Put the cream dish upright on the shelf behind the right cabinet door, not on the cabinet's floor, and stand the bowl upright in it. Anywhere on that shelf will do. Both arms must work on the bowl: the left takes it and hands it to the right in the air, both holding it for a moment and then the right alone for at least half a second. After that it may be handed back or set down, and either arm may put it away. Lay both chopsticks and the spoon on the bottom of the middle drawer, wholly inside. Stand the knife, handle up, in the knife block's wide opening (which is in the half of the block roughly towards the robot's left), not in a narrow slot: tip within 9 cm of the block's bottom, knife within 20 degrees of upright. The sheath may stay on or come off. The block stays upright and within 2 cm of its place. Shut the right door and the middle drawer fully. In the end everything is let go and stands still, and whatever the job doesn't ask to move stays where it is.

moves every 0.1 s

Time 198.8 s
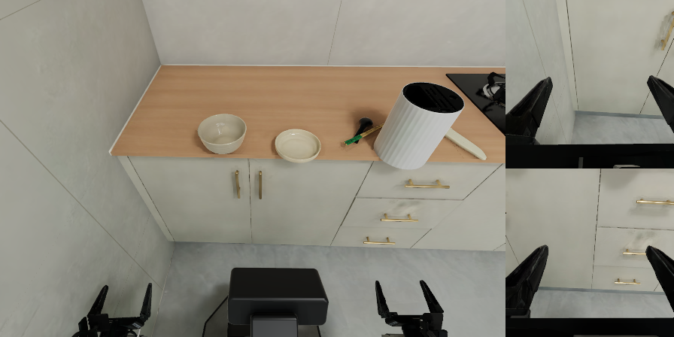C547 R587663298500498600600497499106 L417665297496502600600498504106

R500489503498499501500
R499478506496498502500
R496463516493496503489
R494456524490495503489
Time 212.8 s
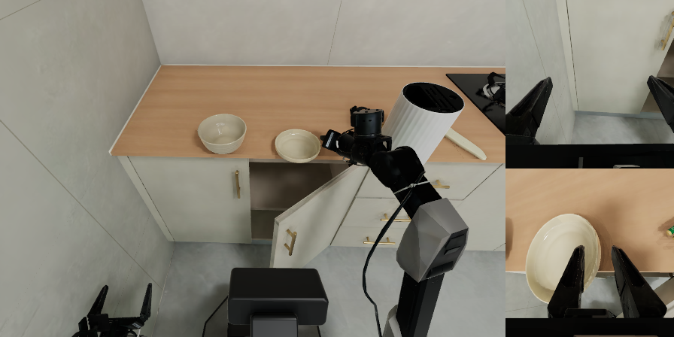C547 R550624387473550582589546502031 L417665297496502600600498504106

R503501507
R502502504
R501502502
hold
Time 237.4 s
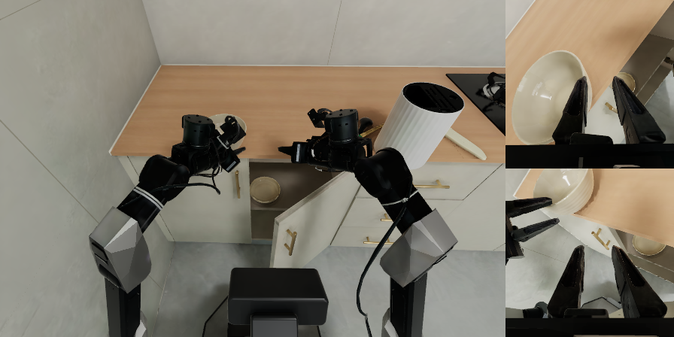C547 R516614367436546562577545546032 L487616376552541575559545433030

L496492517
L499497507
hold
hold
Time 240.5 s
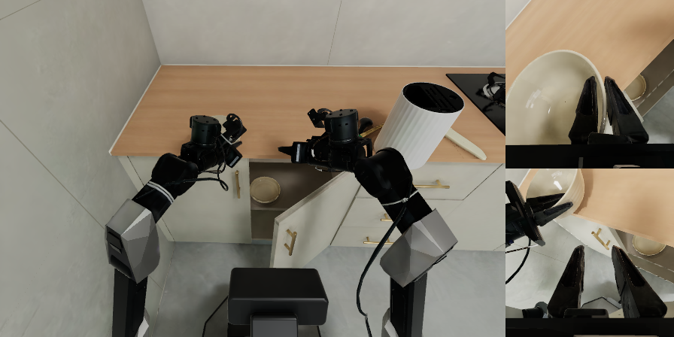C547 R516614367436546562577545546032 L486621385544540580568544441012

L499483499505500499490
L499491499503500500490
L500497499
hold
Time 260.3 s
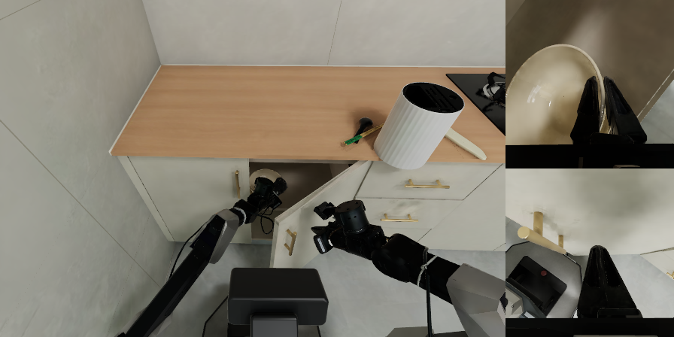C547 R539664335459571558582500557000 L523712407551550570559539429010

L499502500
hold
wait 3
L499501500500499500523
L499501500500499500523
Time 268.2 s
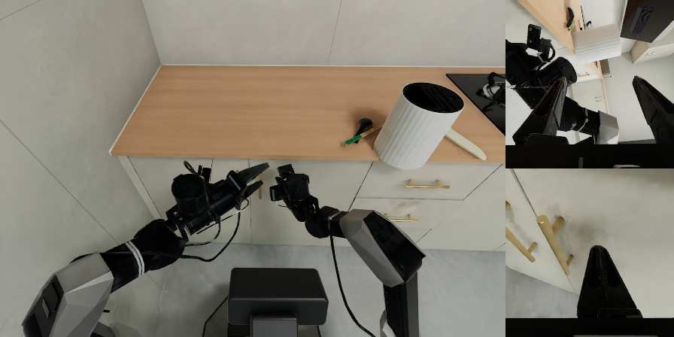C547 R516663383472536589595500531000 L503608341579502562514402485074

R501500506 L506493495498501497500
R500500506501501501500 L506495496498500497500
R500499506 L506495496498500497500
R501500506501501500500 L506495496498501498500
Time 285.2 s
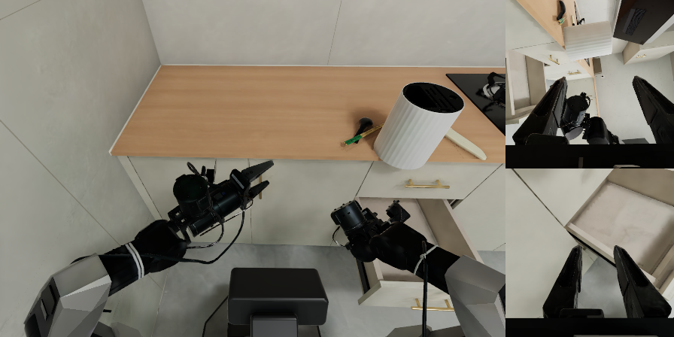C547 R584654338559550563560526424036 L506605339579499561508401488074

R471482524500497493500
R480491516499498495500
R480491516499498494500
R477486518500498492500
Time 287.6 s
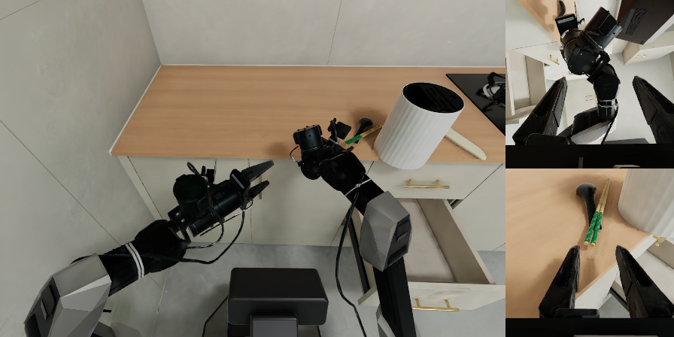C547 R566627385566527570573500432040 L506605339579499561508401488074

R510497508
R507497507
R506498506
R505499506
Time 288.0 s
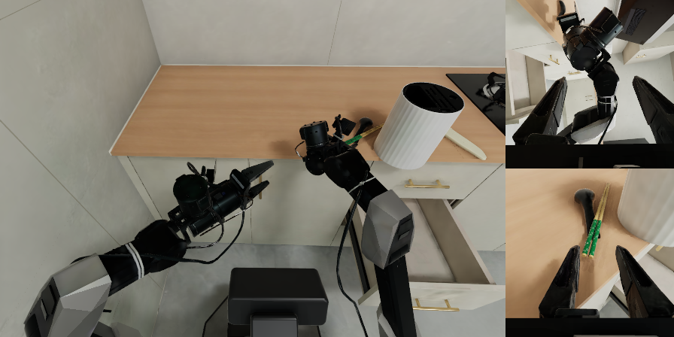C547 R569626388566527570573500431040 L506605339579499561508401488074

R506499506
R506499506
R504499505
R502500503
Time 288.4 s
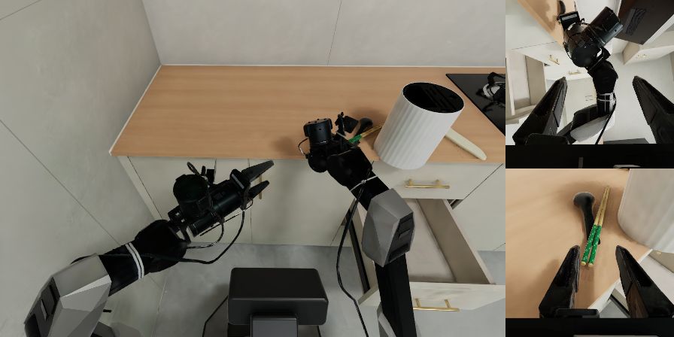C547 R571626389566527570573500431040 L506605339579499561508401488074

hold
hold
hold
hold
R498500499501503497510
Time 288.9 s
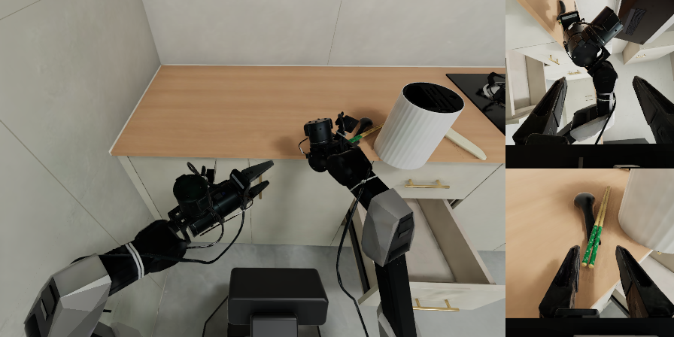C547 R571625389567526570572500431042 L506605339579499561508401488074

R497500498503506496510
R501507504502505497509
R505512510501502498500
R510515510
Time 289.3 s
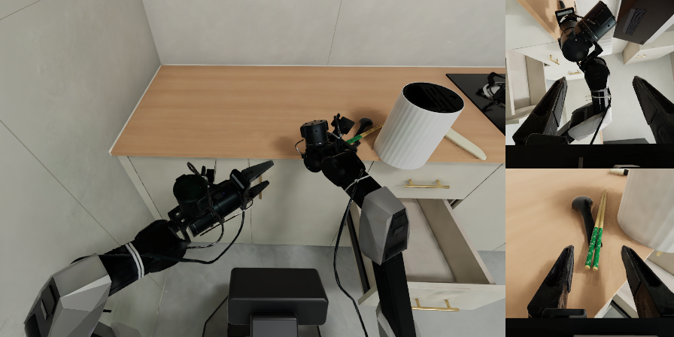C547 R572628392571521567569499427053 L506605339579499561508401488074

R513516508
R509512504
R506510502
R503506500501500500472
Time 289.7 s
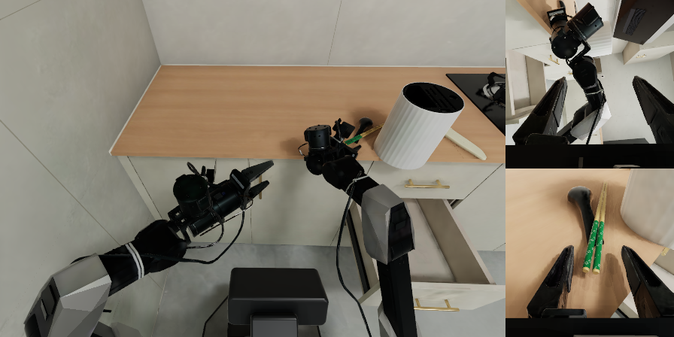C547 R575634394572521566568499427048 L506605339579499561508401488074

R502501499501500500472
R501498498500500501482
R501497498
R501497499
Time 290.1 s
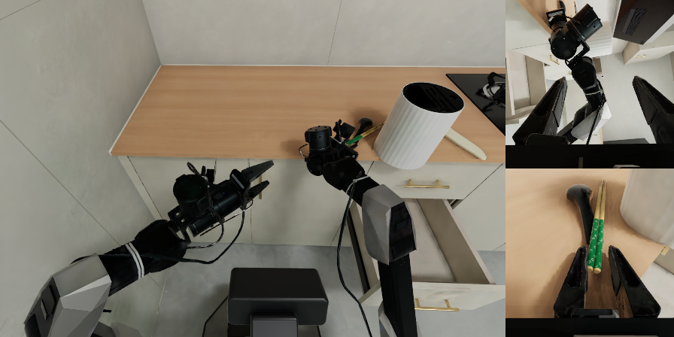C547 R575634394572522566568499427025 L506605339579499561508401488074

hold
hold
R500498500501500500493
R500499500501500500493
hold
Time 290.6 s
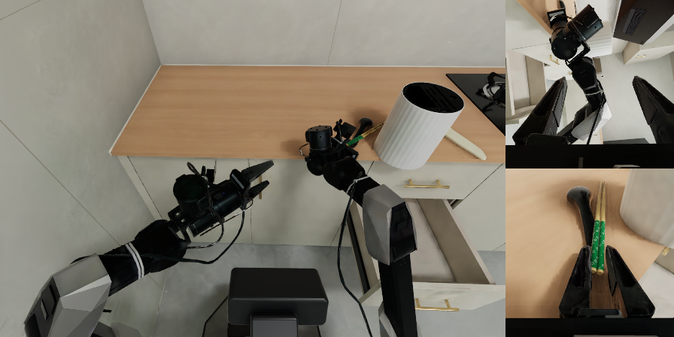C547 R575633394571521567568500427019 L506605339579499561508401488074

hold
hold
hold
R501500499500500500493
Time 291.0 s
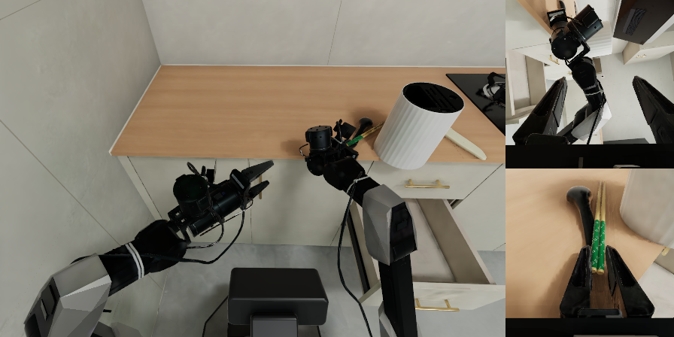C547 R575634394571521567568500427017 L506605339579499561508401488074

R501499498500500500493
R503497497500500500492
R503495497500500500495
R499488494500500500488
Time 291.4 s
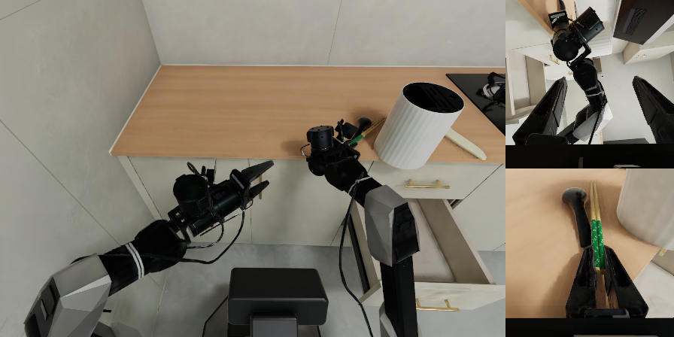C547 R576633393572521566568499427012 L506605339579499561508401488074

R494483492500500500489
R490479491501500501489
R486481491
R490490495
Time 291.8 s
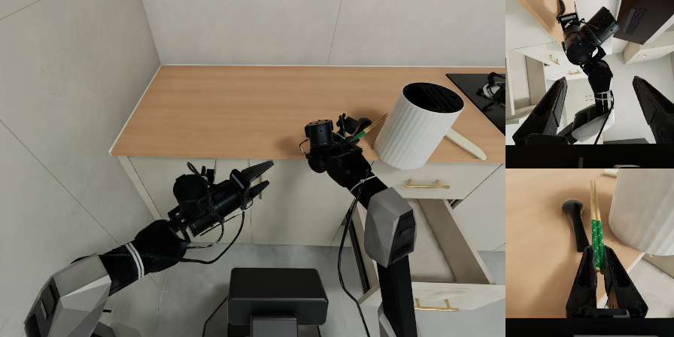C547 R573625389572522566568500427012 L506605339579499561508401488074

R494499500
R498503502
R498504501
R499503501
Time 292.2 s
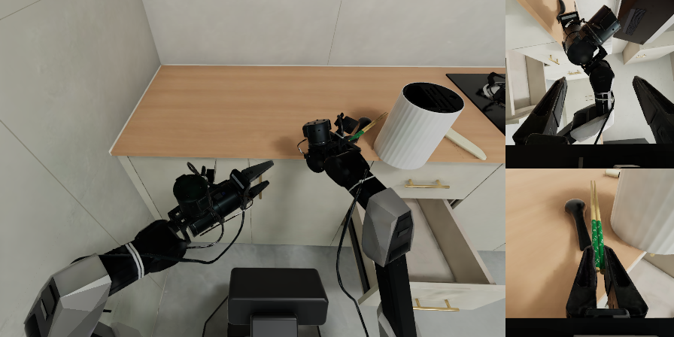C547 R572625389571522567568500427012 L506605339579499561508401488074

R499502501
hold
hold
hold
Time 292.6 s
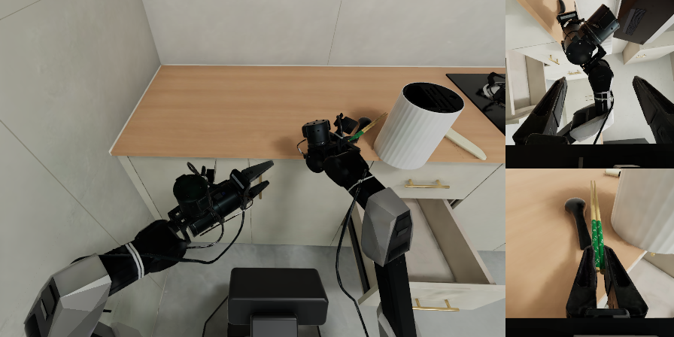C547 R572625389572522566568499427012 L506605339579499561508401488074

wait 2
R493497491500495500490
R485494482500490500490
R479489471501485500490
R479483465502483501490
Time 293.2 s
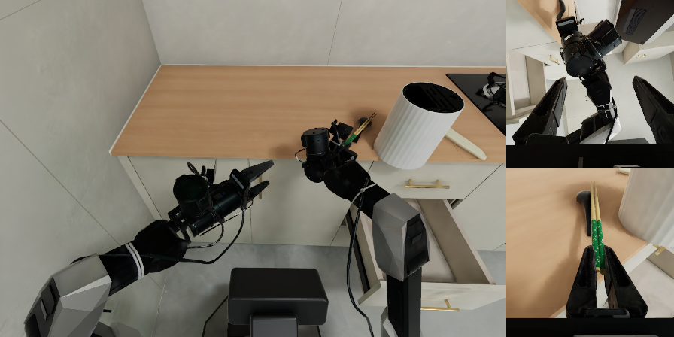C547 R566625384562522576578498437012 L506605339579499561508401488074

R487484470502487501490
R492485469500488501490
R492488466499486501490
R493489468499487500490
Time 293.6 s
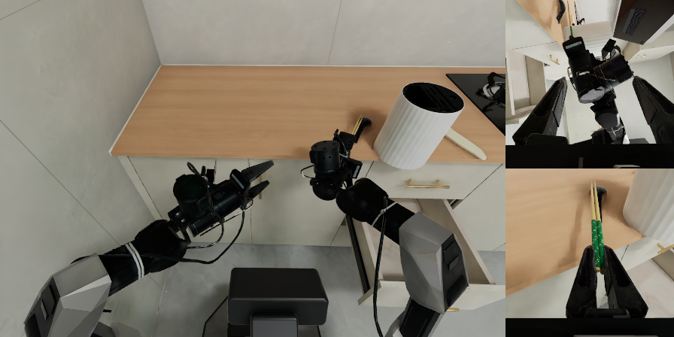C547 R561622373547523585588497452012 L506605339579499561508401488074

R503486466498490500490
R511489464495491500490
R515489461494491500490
R510489473497495500490
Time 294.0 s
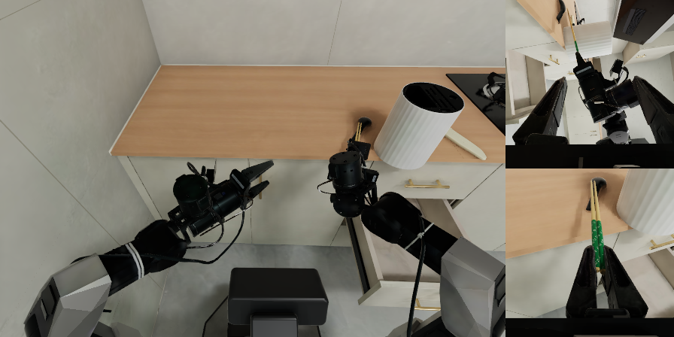C547 R564619361538529588593494463012 L506605339579499561508401488074

R511489473497495500490
R511494470495493499490
R516491463494493500490
R512490474497495501490
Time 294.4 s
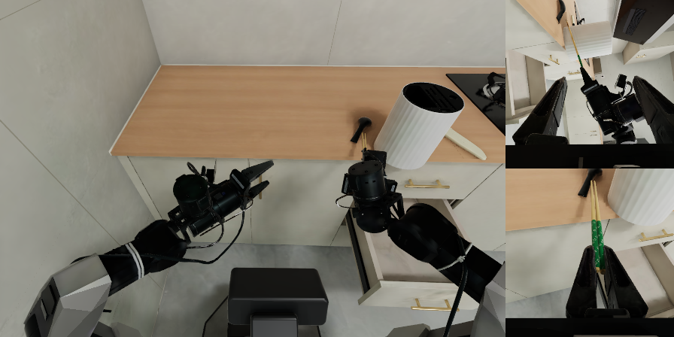C547 R568618350531536588595489471012 L506605339579499561508401488074

R511490475497495501490
R512493470495494500490
R516491463494493499490
R511489474498495500490
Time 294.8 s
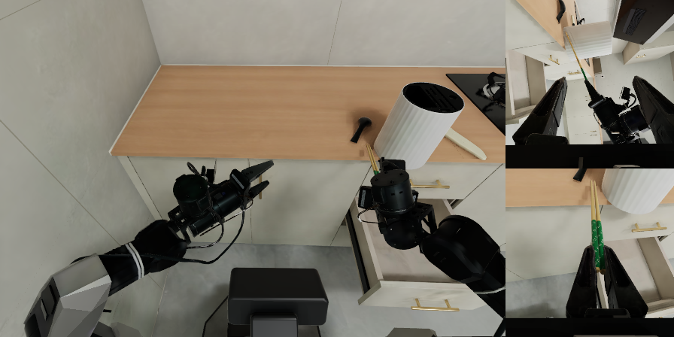C547 R573617339526542587597486478012 L506605339579499561508401488074

R512492475498495501490
R513497470494494500490
R518496464493494500490
R513492476497496501490
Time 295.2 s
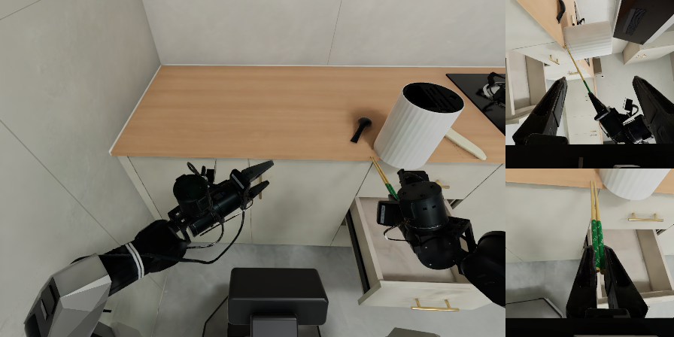C547 R577616329519549585598484487012 L506605339579499561508401488074

R517500479496498502490
R521510478492498502490
R527513473490499502490
R519506481495501502490
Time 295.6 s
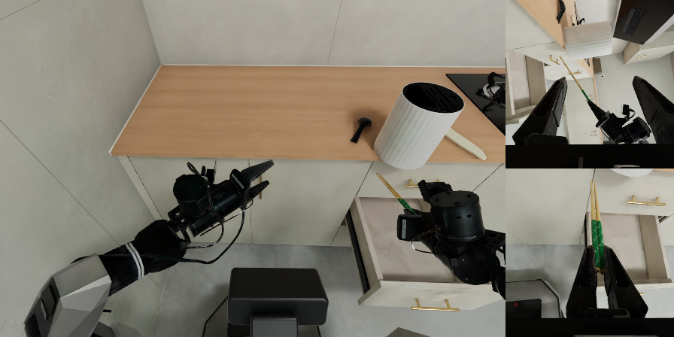C547 R584619321515558580599486492012 L506605339579499561508401488074

R520511488496503503490
R522522492493504504490
R529528490491507504490
R520517492495505502490
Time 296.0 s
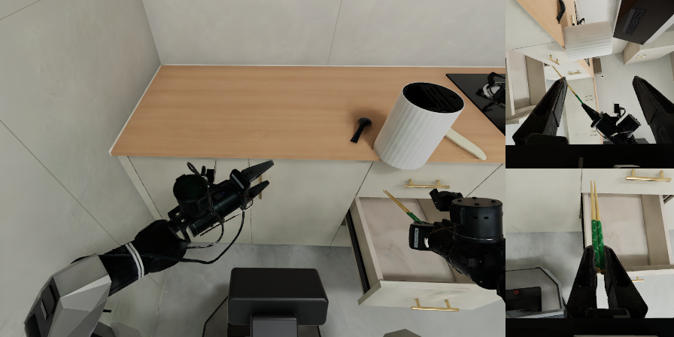C547 R591627318515567573599489489012 L506605339579499561508401488074

R519518496495506503490
R519524499494506504490
R526532498491509504490
R517522498494506503490
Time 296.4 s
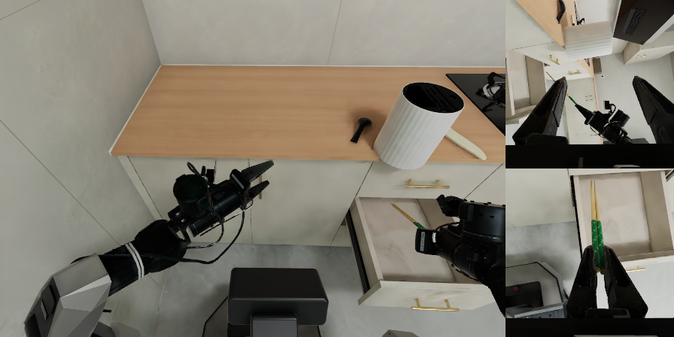C547 R598636317517573566598493482012 L506605339579499561508401488074

R517521500495506503490
R518526502494505504490
R523534500491507504490
R516524500493505503490
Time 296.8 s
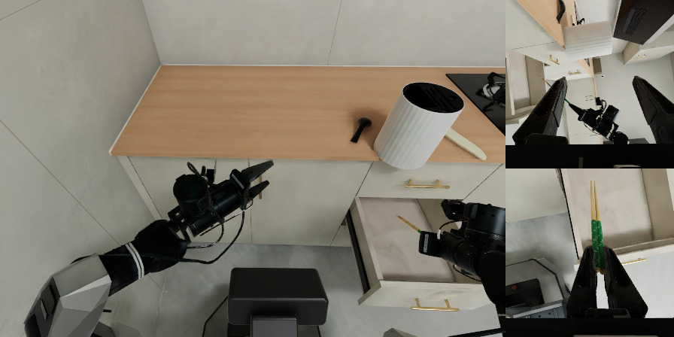C547 R605645317518579558597495476012 L506605339579499561508401488074

R515523501495504503490
R517527503496504503490
R521535502494506504490
R513525501495504503490
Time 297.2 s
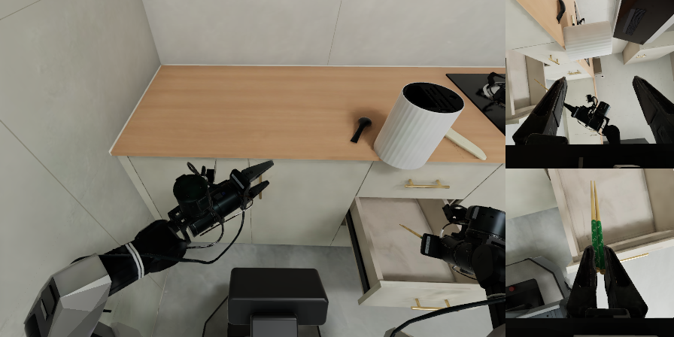C547 R611655318519583553595497470012 L506605339579499561508401488074

R513524502496504502490
R516528504497504502490
R519535504495505503490
R512526502496503503490
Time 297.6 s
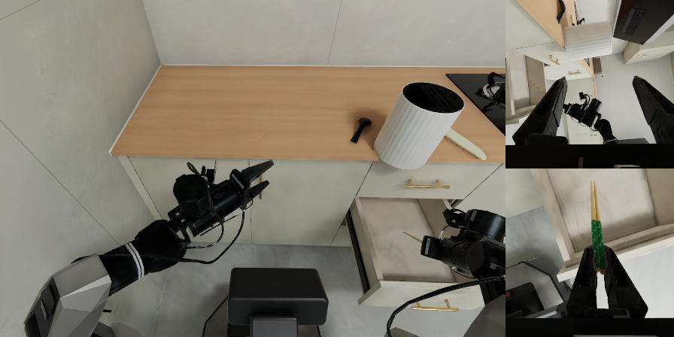C547 R617664319520585548594498465012 L506605339579499561508401488074

R511525504497502502490
R514529506499503501490
R516536506498504502490
R509527502497502503490
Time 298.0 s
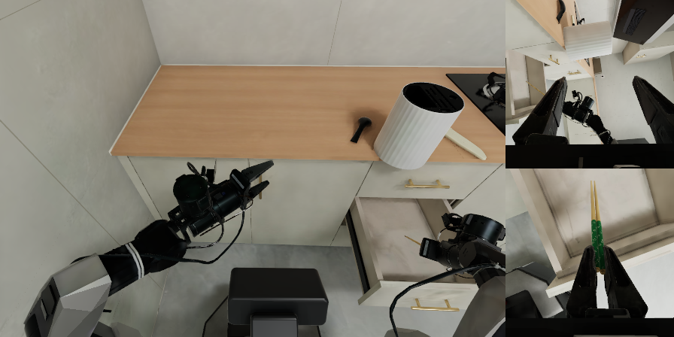C547 R623674321521586546592499461012 L506605339579499561508401488074

R510526503498502502490
R514529507499502501490
R516536507498503502490
R509527503498502503490
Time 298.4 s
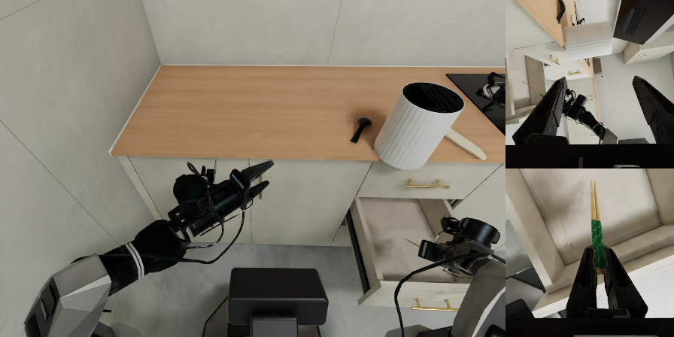C547 R628684324522587545590499457012 L506605339579499561508401488074

R509526506499502502490
R512528511501502500490
R513534512500502501490
R512535514500502501490
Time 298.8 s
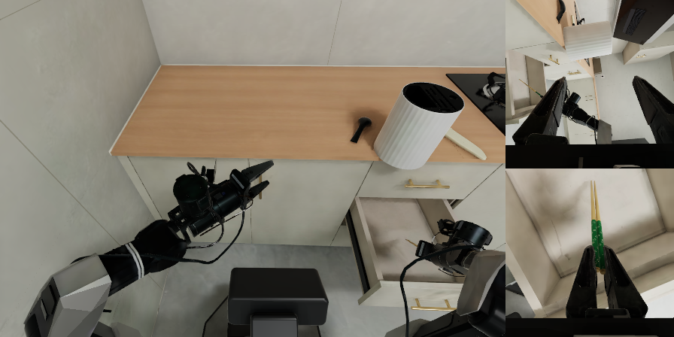C547 R633693329524585546589499455012 L506605339579499561508401488074

R512534518501502500490
R510531517501501500490
R508531519501500500490
R508529524503500499490
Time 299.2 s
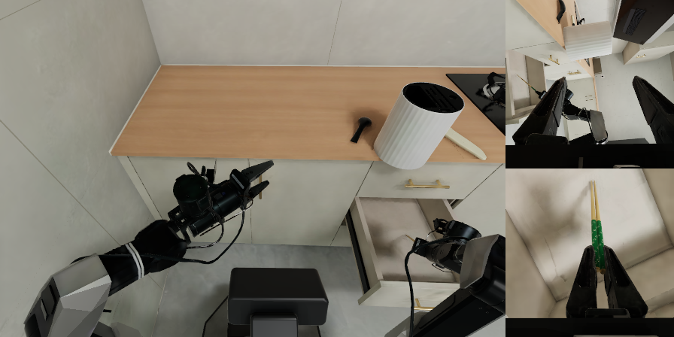C547 R639703337527582550588499453012 L506605339579499561508401488074

R506526522503500499490
R505528521502499499490
R506530522502499499490
R504529519501500500490
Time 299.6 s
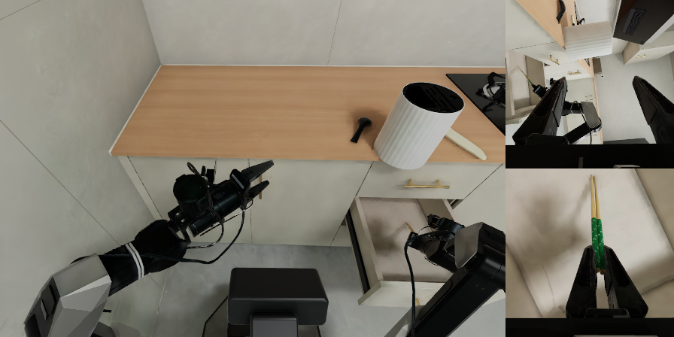C547 R643710347531577556588499453012 L506605339579499561508401488074

R502532516500500501490
R502536516500499501490
R502539512
R500540507498500502490
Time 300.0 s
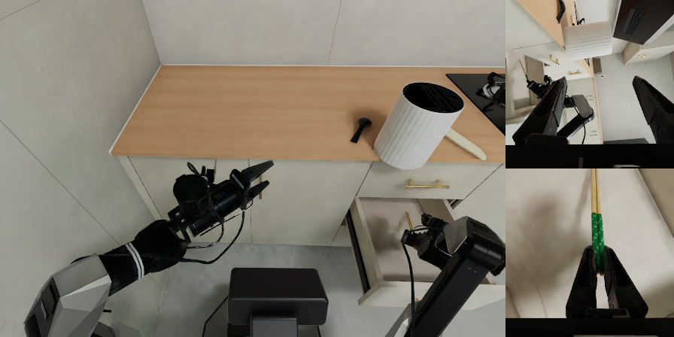C547 R646719355532574559588499453012 L506605339579499561508401488074

R498538504497500502490
R498538503496499502490
R498537503497499502490
R499536503497500502490
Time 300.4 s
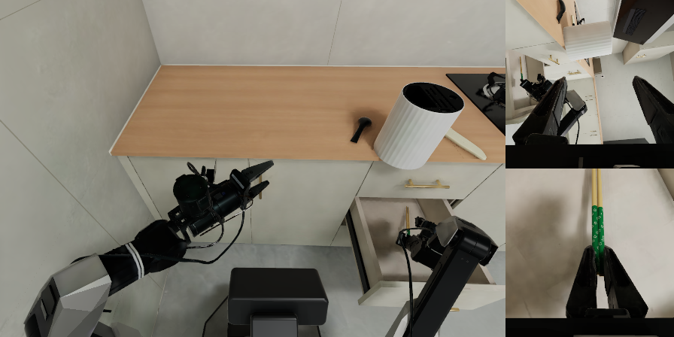C547 R647730358532574559588499453012 L506605339579499561508401488074

R498533502497500502490
R497529501497500502490
R497523499497499502490
R497518499
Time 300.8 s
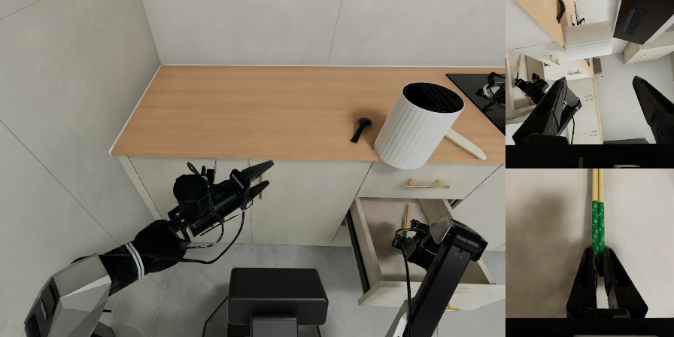C547 R647737359532575558588499453012 L506605339579499561508401488074

R497512498498500501523
R497508498499500501523
R497504498499499501518
R498501499
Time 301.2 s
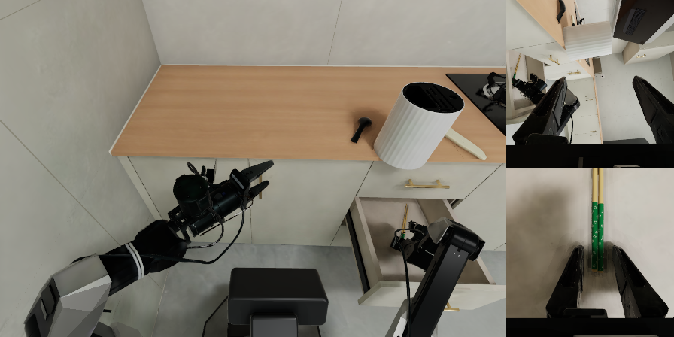C547 R647740359531577556588499453033 L506605339579499561508401488074

hold
hold
hold
R498491498
R498482496
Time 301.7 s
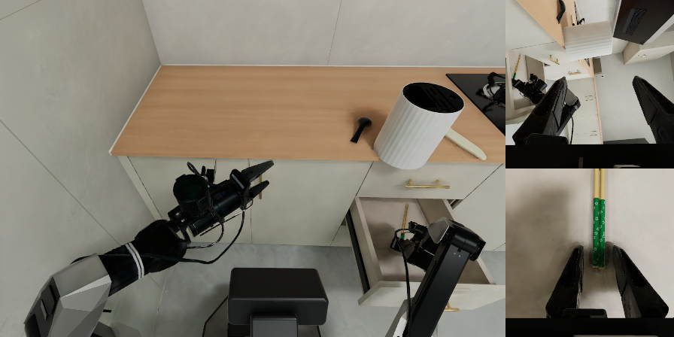C547 R646739358530578555588500453033 L506605339579499561508401488074

R498469495
R498461495
R497458494
R497457494
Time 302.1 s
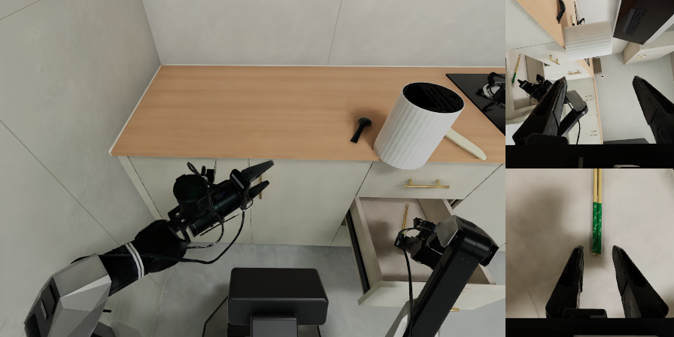C547 R644728355529578555588500453033 L506605339579499561508401488074

R499471497
R501484501
R501496501
hold
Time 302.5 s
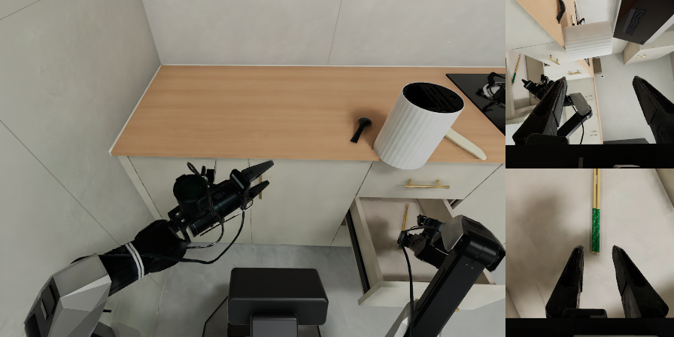C547 R644722354530577556588500453033 L506605339579499561508401488074

hold
hold
R496489497500499500500
R491478495500498500500
R486459493501496499500
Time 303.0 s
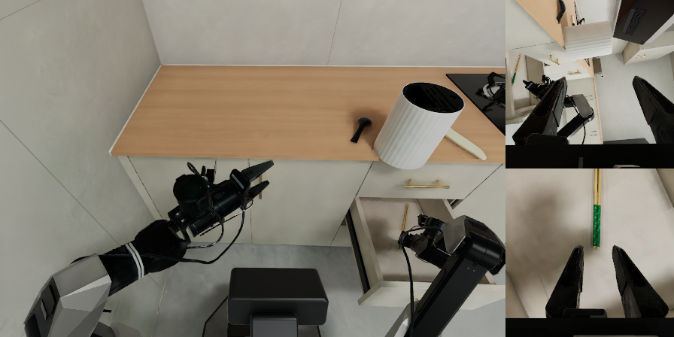C547 R642718352528578555589500455033 L506605339579499561508401488074

R482447492501494499500
R480439491502493499500
R480436492502494499500
R479435493503495498500
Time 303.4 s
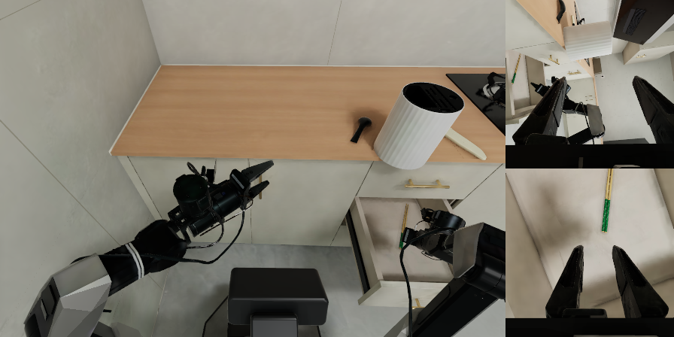C547 R633700347522581555592500462033 L506605339579499561508401488074

R477436495504495497500
R472439497505496497500
R469442500506497496500
R463446505508499495500
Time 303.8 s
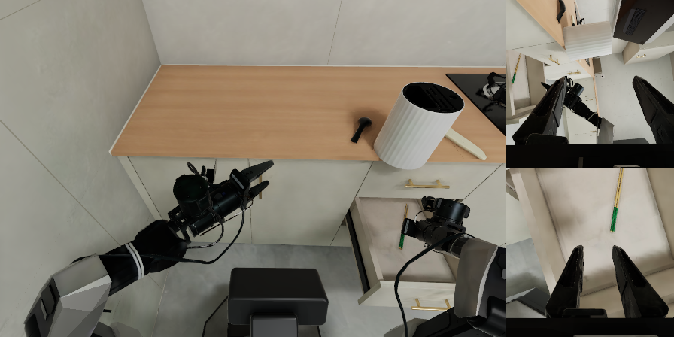C547 R622680346523578559594499465033 L506605339579499561508401488074

R459451508510501495500
R453457513511502495500
R451461515512503494500
R448465517512503494505
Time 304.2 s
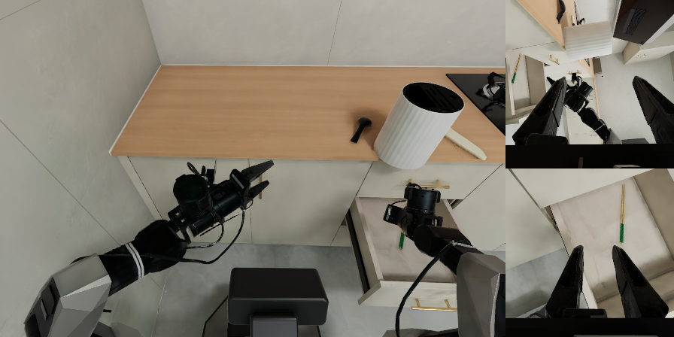C547 R606665350533567566591497458034 L506605339579499561508401488074

R447467516511503495505
R446468517511502495500
R447469518511502495500
R447472518510503495500
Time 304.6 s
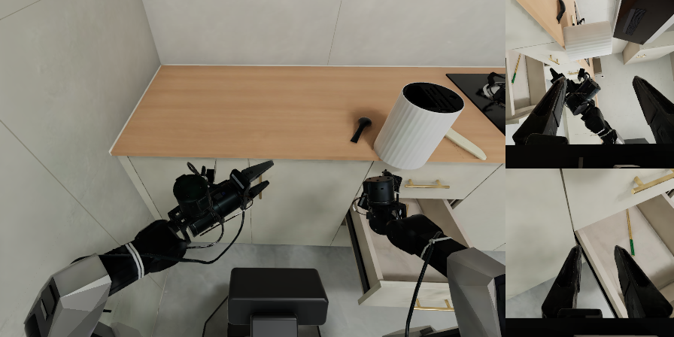C547 R588651356543553573587498450038 L506605339579499561508401488074

R447472518509504494500
R446473519509503494500
R445474519509503495500
R452475525509504495505
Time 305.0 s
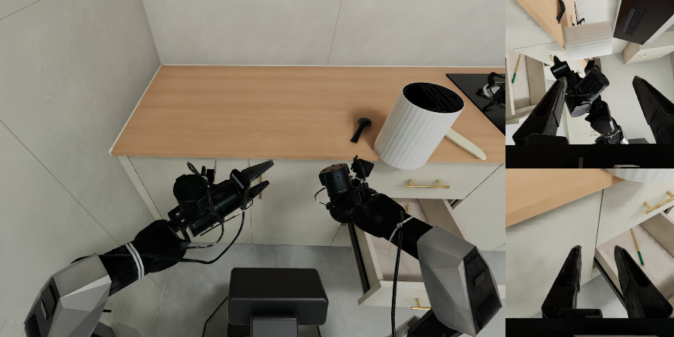C547 R570639362552539576583499444038 L506605339579499561508401488074

R458475531509504495506
R478483536506503496500
R495491538503502497500
R506494533502503499500
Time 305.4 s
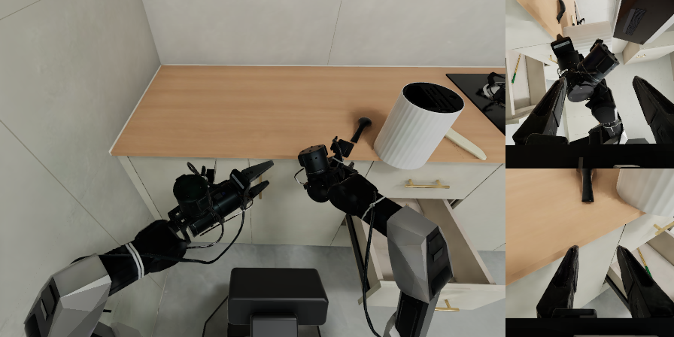C547 R563631375557530577581499441043 L506605339579499561508401488074

R513496532
R518498532
R523499533
R516500521
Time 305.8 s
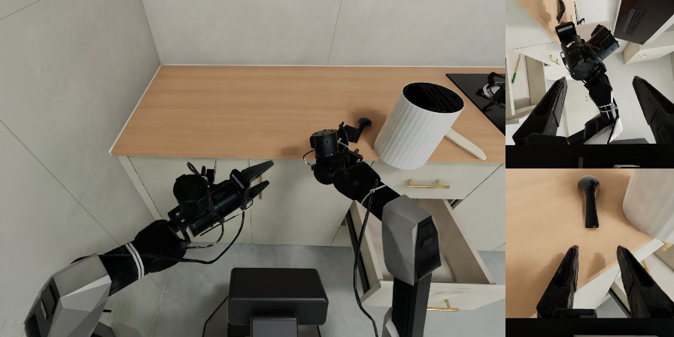C547 R570630386558530576580499440043 L506605339579499561508401488074

R515500521
R516499525
R521498528
R516501522
